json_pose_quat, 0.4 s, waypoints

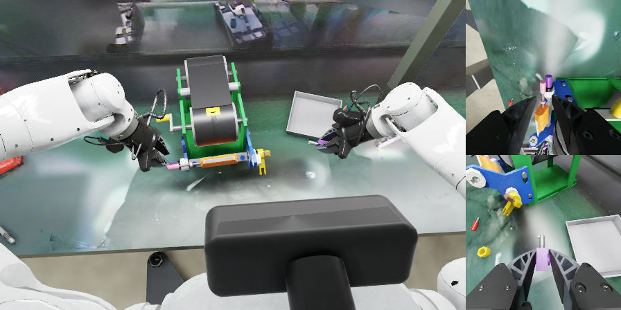R 473 -230 104, 19 56 -81, 91 -41 -7, 20. L 429 197 155, 3 -35 -94, 99 10 -1, 37. Camera 11 48 872, 50 -3 -87, -5 -100 0
{"right": {"position": [0.473, -0.230, 0.104], "rotation": [0.196, -0.803, -0.509, -0.240], "gripper": 0.020}, "left": {"position": [0.429, 0.197, 0.155], "rotation": [0.131, 0.660, 0.730, -0.123], "gripper": 0.037}}

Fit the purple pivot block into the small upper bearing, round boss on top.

{"right": {"position": [0.422, -0.090, 0.145], "rotation": [0.256, -0.630, -0.695, -0.233], "gripper": 0.000}, "left": {"gripper": 0.038}}
